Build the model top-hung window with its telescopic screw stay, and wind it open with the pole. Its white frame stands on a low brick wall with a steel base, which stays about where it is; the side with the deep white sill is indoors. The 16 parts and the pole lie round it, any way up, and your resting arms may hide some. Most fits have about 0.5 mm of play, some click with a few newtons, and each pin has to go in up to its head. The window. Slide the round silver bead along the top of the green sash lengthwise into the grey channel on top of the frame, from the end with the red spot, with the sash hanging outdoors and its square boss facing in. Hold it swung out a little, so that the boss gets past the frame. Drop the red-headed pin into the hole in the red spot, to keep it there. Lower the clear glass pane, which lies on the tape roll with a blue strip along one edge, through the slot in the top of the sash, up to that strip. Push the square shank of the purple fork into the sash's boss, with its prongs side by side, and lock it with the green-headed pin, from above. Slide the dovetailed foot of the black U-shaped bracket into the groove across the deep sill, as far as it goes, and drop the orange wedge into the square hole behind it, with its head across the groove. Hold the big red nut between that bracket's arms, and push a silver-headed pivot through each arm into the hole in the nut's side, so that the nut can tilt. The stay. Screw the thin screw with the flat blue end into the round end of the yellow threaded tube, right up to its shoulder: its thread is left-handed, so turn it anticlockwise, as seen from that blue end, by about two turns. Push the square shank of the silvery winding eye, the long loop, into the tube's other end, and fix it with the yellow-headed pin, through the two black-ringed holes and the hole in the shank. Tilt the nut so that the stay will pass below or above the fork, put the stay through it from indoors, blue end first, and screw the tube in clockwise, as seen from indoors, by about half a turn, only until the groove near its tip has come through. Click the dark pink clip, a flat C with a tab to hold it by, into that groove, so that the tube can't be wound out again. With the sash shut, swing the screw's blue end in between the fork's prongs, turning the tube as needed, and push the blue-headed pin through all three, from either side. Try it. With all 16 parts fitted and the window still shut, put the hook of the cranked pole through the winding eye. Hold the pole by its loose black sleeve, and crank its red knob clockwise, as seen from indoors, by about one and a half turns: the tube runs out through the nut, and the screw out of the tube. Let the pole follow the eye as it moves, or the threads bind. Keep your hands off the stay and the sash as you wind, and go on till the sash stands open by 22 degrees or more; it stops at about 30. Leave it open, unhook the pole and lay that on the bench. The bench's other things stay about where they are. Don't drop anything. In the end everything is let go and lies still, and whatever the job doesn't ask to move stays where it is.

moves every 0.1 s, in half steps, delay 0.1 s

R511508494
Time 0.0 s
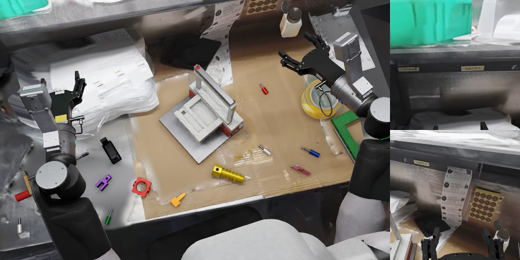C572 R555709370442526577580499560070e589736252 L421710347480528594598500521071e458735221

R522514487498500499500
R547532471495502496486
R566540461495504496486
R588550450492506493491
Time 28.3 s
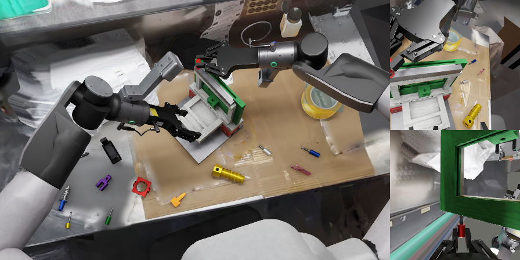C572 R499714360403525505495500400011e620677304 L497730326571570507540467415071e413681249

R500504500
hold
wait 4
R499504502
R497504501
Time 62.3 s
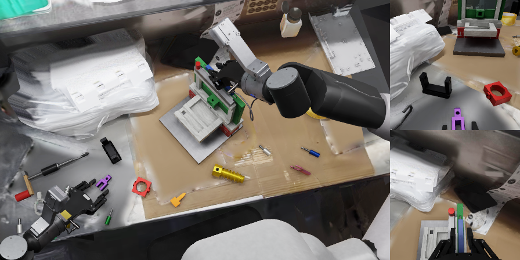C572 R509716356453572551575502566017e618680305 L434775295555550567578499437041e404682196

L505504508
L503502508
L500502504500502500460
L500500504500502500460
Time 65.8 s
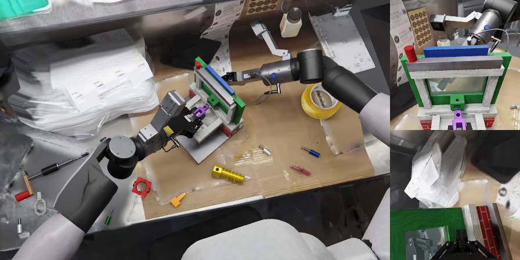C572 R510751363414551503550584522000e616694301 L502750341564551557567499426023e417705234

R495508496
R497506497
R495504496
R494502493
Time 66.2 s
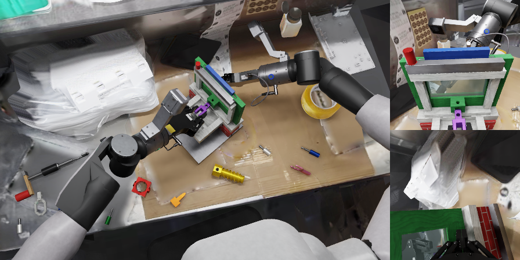C572 R508752362414551502550584522000e615696301 L502750342564551557567500426023e418706235

R494502493
R498504495
R499504497
R499504497
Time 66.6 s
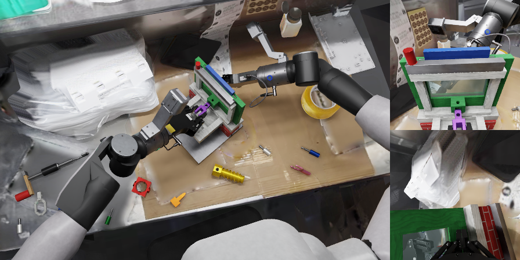C572 R507752361414551503550584522000e615696301 L502750342564551557567500426023e418706235

R499502497
hold
hold
R499504497
R499504497
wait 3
L500502500503504499490
L500502500503508499490
L501502503
L504500506
L507500503
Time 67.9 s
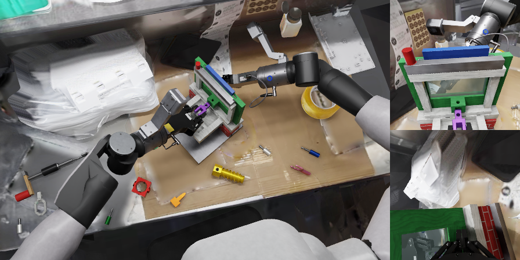C572 R508752361414551503550584522000e615696301 L502750342566550556565500424023e418705236

L506500502
hold
hold
hold
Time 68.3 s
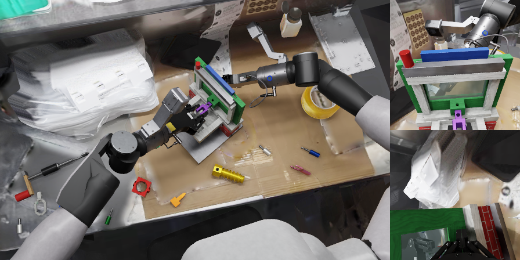C572 R508752361414551503550584522000e615696301 L503750343566550556564500424023e418705236

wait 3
L505500504
L508500507
L510500508
L510500508
L510500508
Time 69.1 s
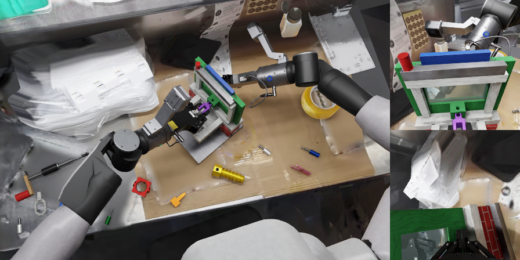C572 R508752361414551503550584522000e615696301 L505750344566550556564500424023e419706238

L508500507
L508500507
L506500507
L507500505
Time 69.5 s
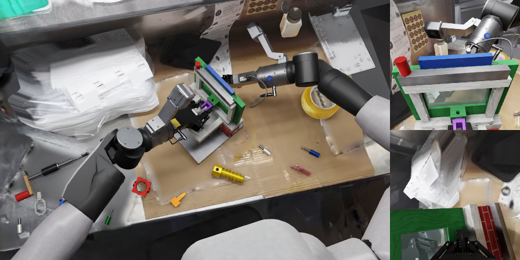C572 R508752361414551503550584522000e615696301 L506750345566550556564500424023e420706239

L503500503
hold
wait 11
R502498501 L502500501501500498514
R505498504 L502500501501500498508
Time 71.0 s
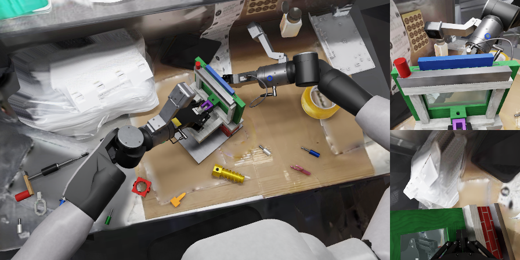C572 R508752362414551503550584522000e615696301 L507750346566550556564500424023e421706240

R511500511 L497496497500500500507
R520498521 L491494490
R517496522 L479484481
R511494517 L470476473
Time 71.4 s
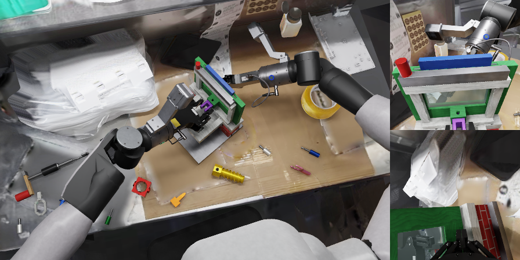C572 R509753361414551501550584521000e615696301 L506750345566550556564500423031e420706239

R508494514 L460482465514494497500
R506494513 L453490461526488493500
R506494513 L438500438540488496500
R506494511 L426496425552490503500
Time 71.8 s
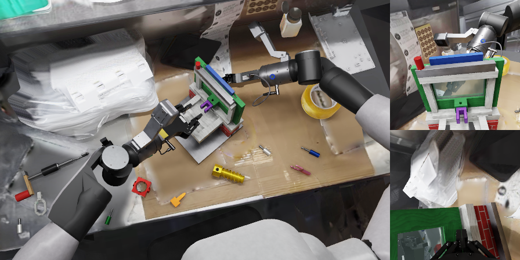C572 R509753362414551501550584521000e614696301 L499745340565542564568507427031e415704229

R506494511 L426526401538494506500
R506494511 L431552388521496506500
R506494511 L431564388505494504500
R508494514 L433568389494492500500e490462421
